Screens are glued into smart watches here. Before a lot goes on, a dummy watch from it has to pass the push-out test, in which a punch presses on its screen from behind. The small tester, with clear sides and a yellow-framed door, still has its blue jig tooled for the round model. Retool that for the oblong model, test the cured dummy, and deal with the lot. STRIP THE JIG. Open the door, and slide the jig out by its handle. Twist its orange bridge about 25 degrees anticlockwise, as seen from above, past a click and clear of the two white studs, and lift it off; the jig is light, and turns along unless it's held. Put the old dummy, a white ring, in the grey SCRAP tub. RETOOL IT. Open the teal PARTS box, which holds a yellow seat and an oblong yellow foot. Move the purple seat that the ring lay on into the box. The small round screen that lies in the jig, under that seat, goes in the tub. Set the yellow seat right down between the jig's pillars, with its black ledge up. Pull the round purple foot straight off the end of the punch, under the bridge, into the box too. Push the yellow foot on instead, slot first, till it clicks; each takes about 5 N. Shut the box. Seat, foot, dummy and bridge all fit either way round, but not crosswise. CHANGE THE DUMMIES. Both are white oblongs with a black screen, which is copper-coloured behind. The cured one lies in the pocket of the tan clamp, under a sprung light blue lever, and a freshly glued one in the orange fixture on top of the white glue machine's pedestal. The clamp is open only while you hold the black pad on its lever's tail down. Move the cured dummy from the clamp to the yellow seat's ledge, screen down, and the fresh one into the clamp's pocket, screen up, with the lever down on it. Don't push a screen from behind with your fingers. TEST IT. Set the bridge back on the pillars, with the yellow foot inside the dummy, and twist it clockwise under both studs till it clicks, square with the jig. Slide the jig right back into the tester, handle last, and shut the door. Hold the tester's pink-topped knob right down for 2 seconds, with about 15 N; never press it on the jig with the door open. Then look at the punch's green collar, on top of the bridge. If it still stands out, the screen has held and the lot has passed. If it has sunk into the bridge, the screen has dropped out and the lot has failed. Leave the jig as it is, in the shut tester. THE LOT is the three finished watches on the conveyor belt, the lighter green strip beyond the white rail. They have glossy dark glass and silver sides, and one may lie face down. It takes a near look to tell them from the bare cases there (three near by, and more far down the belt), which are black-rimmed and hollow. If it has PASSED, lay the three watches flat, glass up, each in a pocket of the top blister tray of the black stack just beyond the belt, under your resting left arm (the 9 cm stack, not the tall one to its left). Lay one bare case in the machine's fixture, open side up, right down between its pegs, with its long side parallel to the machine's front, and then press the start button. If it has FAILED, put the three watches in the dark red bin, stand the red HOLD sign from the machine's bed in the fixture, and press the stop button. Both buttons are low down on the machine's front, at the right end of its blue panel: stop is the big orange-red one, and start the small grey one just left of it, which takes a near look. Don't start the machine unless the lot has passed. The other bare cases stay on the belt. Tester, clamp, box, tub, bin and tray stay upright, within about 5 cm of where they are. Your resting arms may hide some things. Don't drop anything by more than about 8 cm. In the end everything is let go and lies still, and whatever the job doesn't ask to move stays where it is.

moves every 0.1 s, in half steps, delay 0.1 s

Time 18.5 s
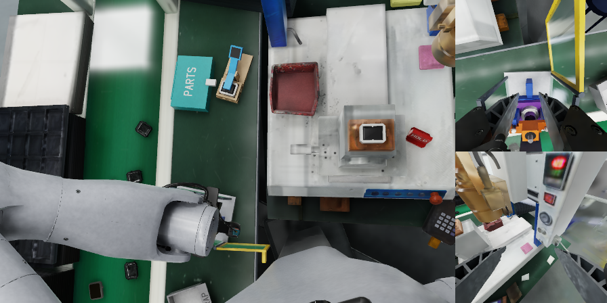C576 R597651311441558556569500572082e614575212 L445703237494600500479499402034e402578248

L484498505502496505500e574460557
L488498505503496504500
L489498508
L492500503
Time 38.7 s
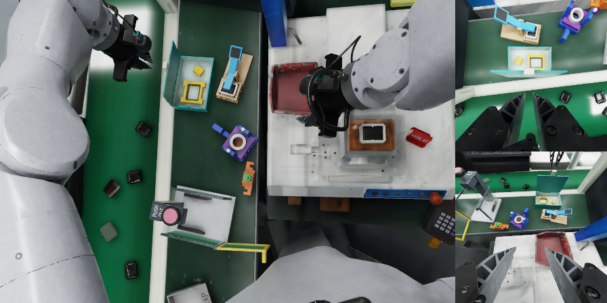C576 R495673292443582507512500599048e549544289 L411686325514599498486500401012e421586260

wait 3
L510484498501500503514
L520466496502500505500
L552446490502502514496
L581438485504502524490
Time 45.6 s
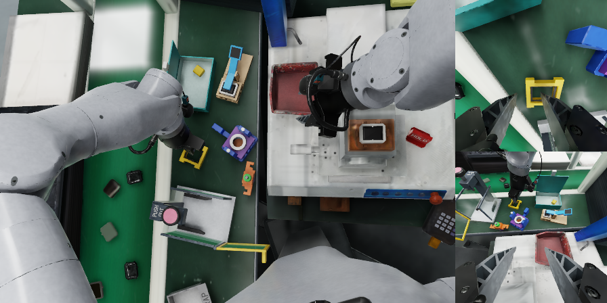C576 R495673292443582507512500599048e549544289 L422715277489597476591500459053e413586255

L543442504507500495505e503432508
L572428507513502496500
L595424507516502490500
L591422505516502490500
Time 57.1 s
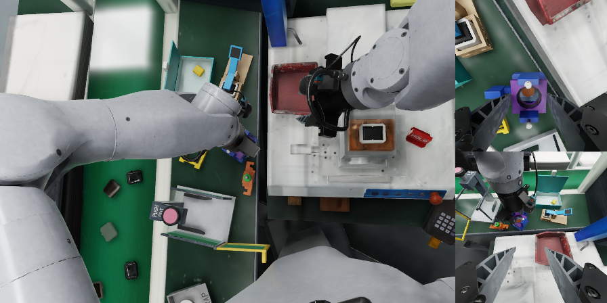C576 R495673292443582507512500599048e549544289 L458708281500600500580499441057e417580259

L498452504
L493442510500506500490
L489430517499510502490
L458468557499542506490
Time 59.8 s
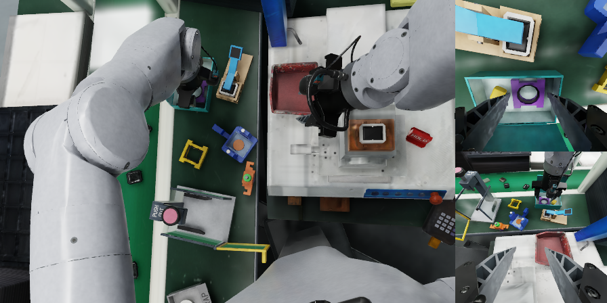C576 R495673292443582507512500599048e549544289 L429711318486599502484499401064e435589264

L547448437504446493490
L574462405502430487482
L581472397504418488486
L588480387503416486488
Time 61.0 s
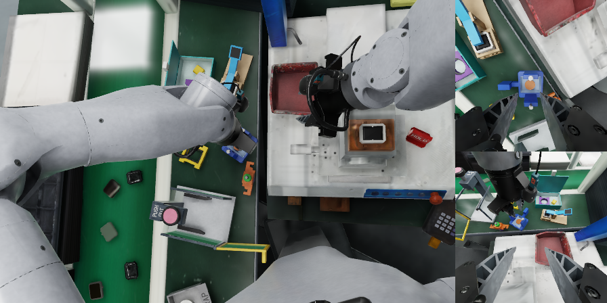C576 R495673292443582507512500599048e549544289 L458700282500600500580500441037e411579255

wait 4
L498512495
L496524491501502498500
L495540493
L495548497
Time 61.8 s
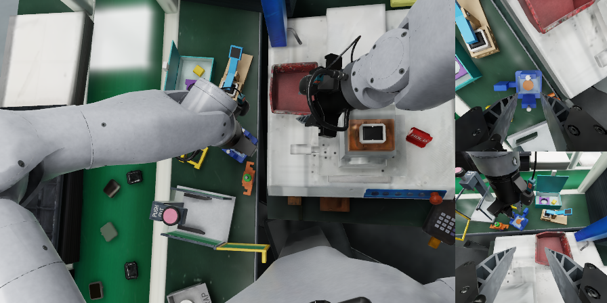C576 R495673292443582507512500599048e549544289 L458704280501600501580500440037e412582255

L498552499
L498552499
L498544499
L498534499
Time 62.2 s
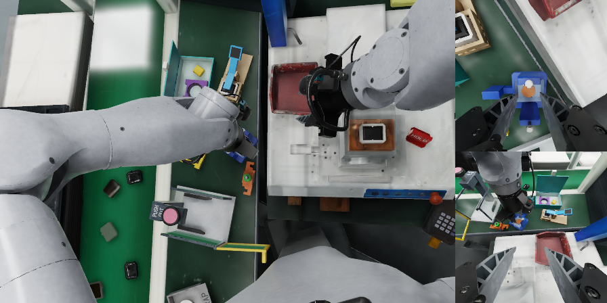C576 R495673292443582507512500599048e549544289 L457714280501600500580499440037e414588256

L500522500
L500512500
L499506502499500502463
L498502504499500502463
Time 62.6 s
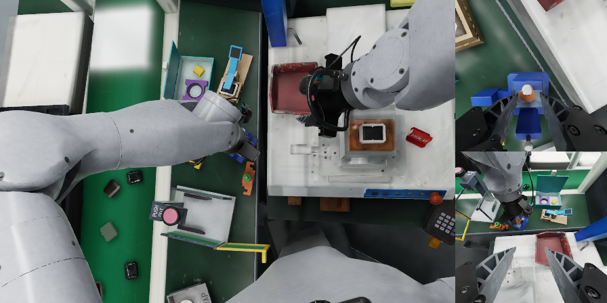C576 R495673292443582507512500599048e549544289 L458717280501600500580499440031e415590256

L499500502500500500476
L499502502500500500476
L499502502500502500476
hold
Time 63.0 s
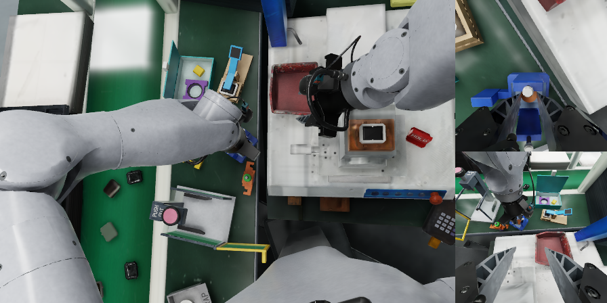C576 R495673292443582507512500599048e549544289 L458717280501600500580499440026e416590256

hold
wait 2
L499484502
L499466502
L499444502
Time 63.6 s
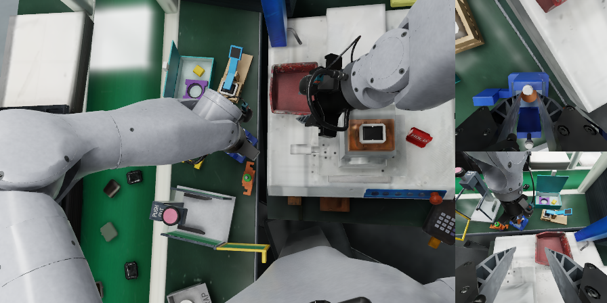C576 R495673292443582507512500599048e549544289 L458714280500600500580499440026e415587256

L499432502
L499424502
L499422502
L473412504502508501490
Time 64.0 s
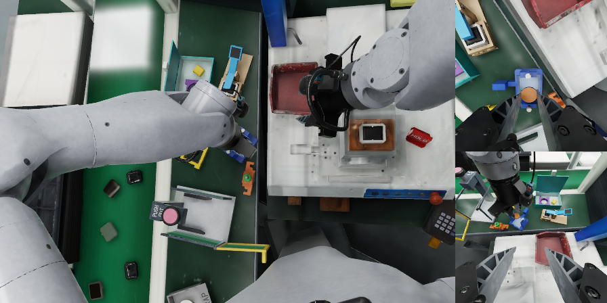C576 R495673292443582507512500599048e549544289 L457702279500600499580499440026e411578255

L446404504502516501490
L415406495502522501490
L399410487502526501490
L391424468500526500490
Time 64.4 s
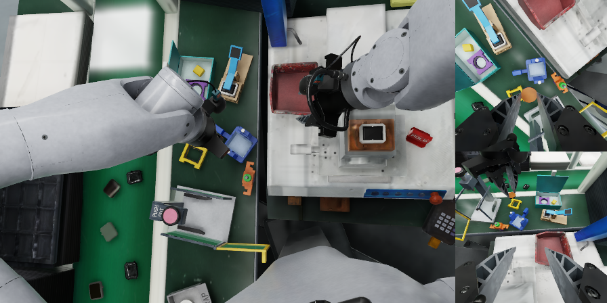C576 R495673292443582507512500599048e549544289 L443681278500600500568499427026e402561243

L389436453500526500490e464416411
L395458427500524500490e471428407
L398472413501526503490
L417496394500526500490
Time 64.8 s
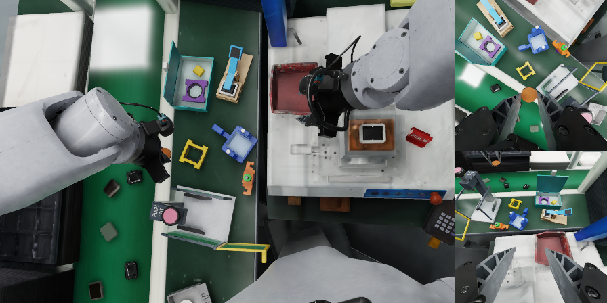C576 R495673292443582507512500599048e549544289 L423673267500600500553500415025e395548228

L429512388500524500490
L448530376498524499490
L460538375498526499490
L478548370496526498490
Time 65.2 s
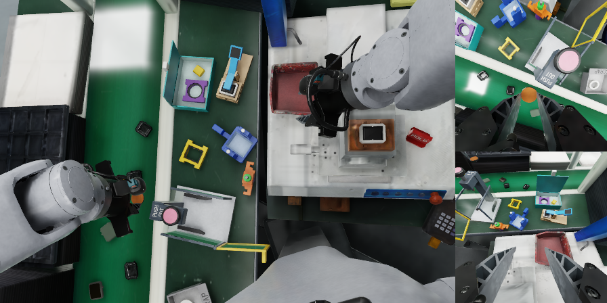C576 R495673292443582507512500599048e549544289 L408678241500600501530501405026e390544212

L488554373496524498490
L506560371496524498490
L519562369496526500490
L539562369494526499490
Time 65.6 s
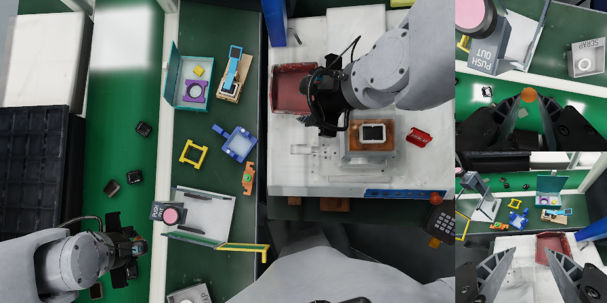C576 R495673292443582507512500599048e549544289 L407688221499600502513502401026e388549210

L552562374495526497490
L573558385495526497490
L588554392495526497490
L589554417497520496490
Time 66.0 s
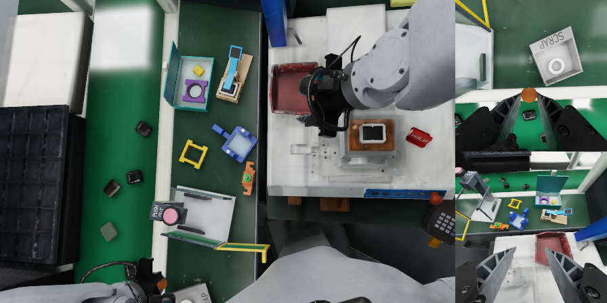C576 R495673292443582507512500599048e549544289 L420701196499600501488501401026e382570210

L574556432497516496490e499618484
L539552462496508498490e505584498
L516546481
L501526498
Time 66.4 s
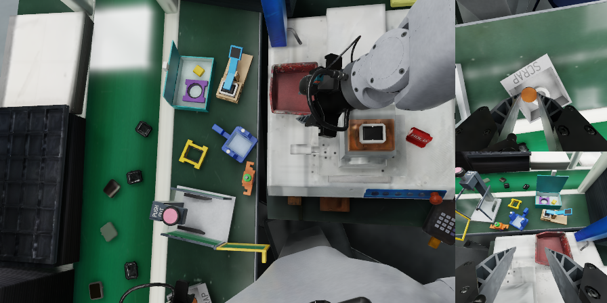C576 R495673292443582507512500599048e549544289 L429711188500600500481500402026e381587207

L501508498
hold
hold
hold
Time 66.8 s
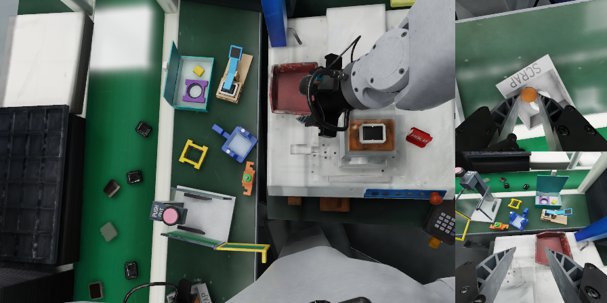C576 R495673292443582507512500599048e549544289 L429713188500600500481500402026e382589207

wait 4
L497500501500500500514
L498500499500500500509
L500478500500500500506
L501458498
L470438512501514498504
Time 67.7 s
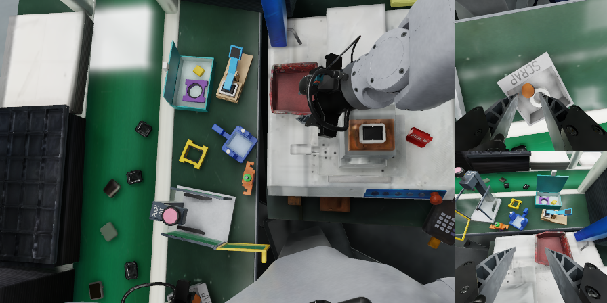C576 R495673292443582507512500599048e549544289 L429709188500600499481499402035e382583210

L435430523501528498500
L402436549503542504509
L389444565503552504507
L394452586501554503510
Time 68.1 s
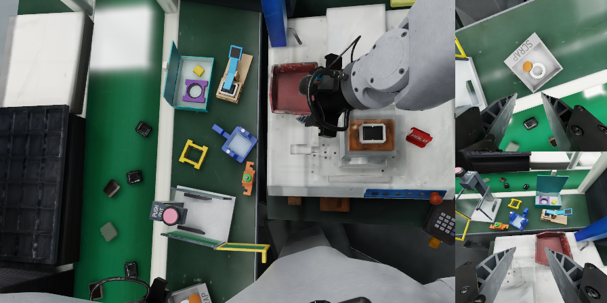C576 R495673292443582507512500599048e549544289 L416698193502600500459500409042e386567221

L399458599502554505508
L419468616503554504511
L435476622501554503508e575456569
L457484635503554504510e575472564
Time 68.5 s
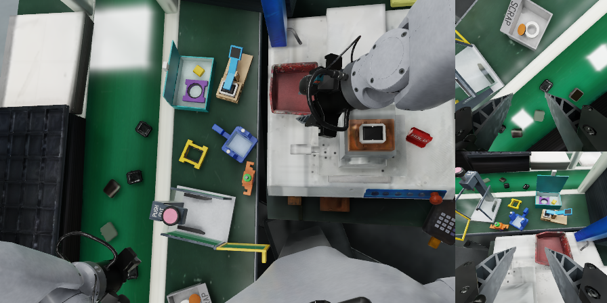C576 R495673292443582507512500599048e549544289 L399690213501600499427500431056e400552238

L476492638501554503507
L500502639502554501509
L512510638502554501506
L535520627500554500505
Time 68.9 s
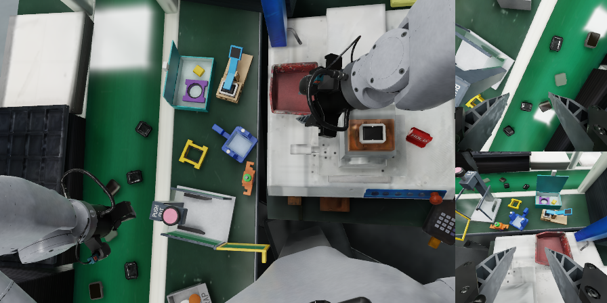C576 R495673292443582507512500599048e549544289 L396690244500600499405500469069e415550250

L549528625502554501500
L571536609500554500500
L581542597500552500500
L598548576500552500500
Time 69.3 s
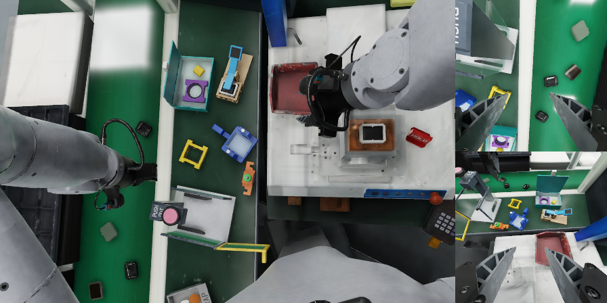C576 R495673292443582507512500599048e549544289 L409697268500600500400500507071e428556259

L607552563500554500500
L597548539498546499500
L579540526498536499500
L540520509500518500500
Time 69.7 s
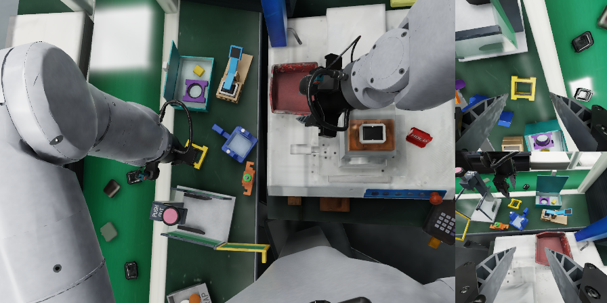C576 R495673292443582507512500599048e549544289 L428706277500600500408500539071e439563265

L513506502
hold
hold
hold
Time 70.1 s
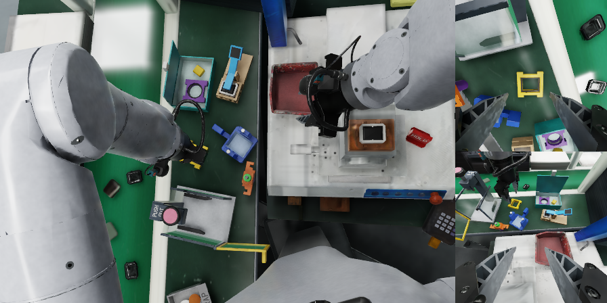C576 R495673292443582507512500599048e549544289 L430707278500600501409500541071e441566266

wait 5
L495522497
L491544496
L493550496
L498546499
L499530502
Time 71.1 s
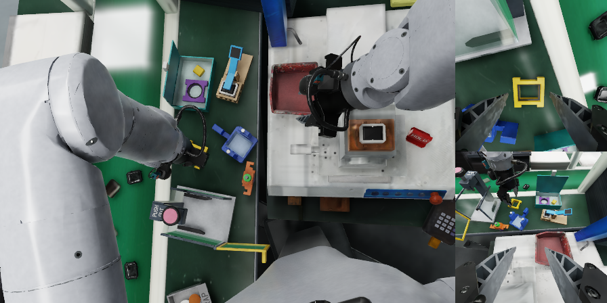C576 R495673292443582507512500599048e549544289 L429715277500600500409500541071e440572266

L499514502
L498504504500500500460e487504498
L499502502498500499460e487500498
L501500503501498498460
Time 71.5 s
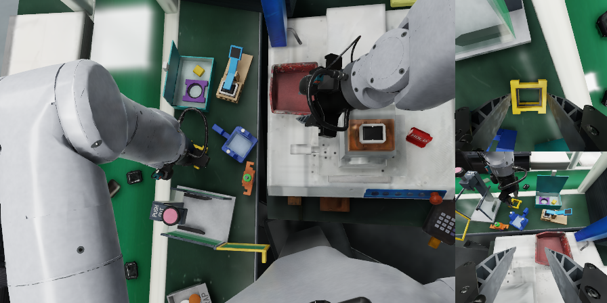C576 R495673292443582507512500599048e549544289 L428718277500600500409500542057e439575266

L501500503500500500460
L501500503500500500460
hold
hold
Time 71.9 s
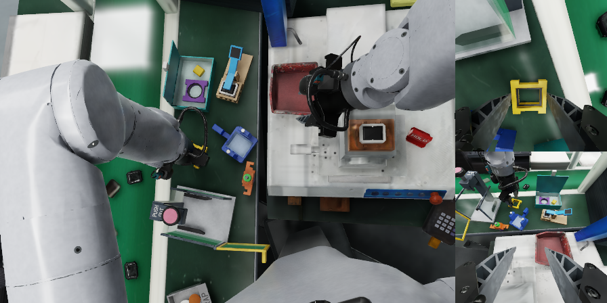C576 R495673292443582507512500599048e549544289 L428717277500600500409500541057e438575266

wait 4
L503476499
L504452500
L541422507500512500490
L579404513500520500490
